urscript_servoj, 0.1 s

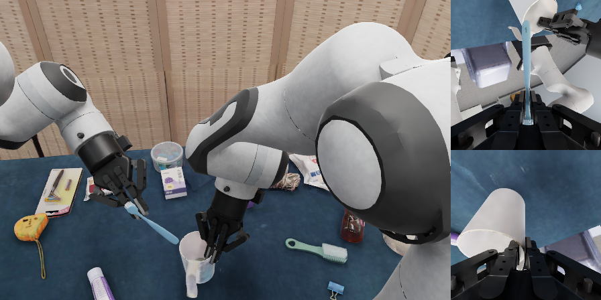R joints 20 0 2 -147 32 124 -13, 307 -32 140, -42 31 -85, -55 -83 -2, 7. L joints -8 -2 10 -131 -34 79 -44, 313 110 294, -66 -56 -51, 36 -82 44, 6. Camera -152 -30 850, 75 -4 -66, -5 -100 1
servoj([0.3461, -0.0084, 0.0380, -2.5612, 0.5595, 2.1573, -0.2269]) # right
rq_move(235) # right
servoj([-0.1465, -0.0286, 0.1694, -2.2877, -0.5848, 1.3752, -0.7644]) # left
rq_move(236) # left

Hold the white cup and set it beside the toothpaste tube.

servoj([0.3589, -0.0592, 0.0510, -2.6194, 0.5981, 2.1901, -0.2249]) # right
rq_move(254) # right
servoj([-0.1484, -0.0572, 0.1662, -2.3049, -0.6180, 1.3316, -0.8979]) # left
rq_move(254) # left
